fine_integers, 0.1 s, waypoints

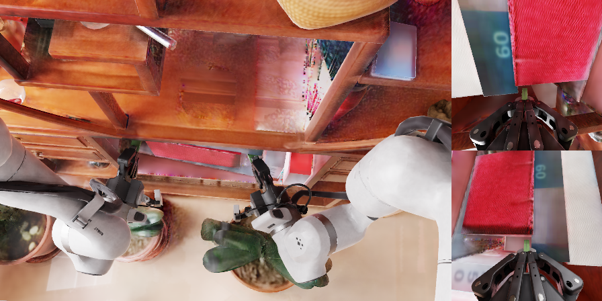R 468 -57 179, 88 47 -12, 10 6 99, 0. L 473 247 175, 98 -16 -10, -10 1 -99, 0. Camera 164 -16 1291, 27 2 -96, 9 -100 0
46807,-5668,17877,9975,16681,14813,0,47260,24710,17476,-12037,14040,-12729,0

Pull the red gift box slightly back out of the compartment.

48370,-4789,17586,9975,16802,14965,23,49233,23768,17412,-12155,14322,-12720,41
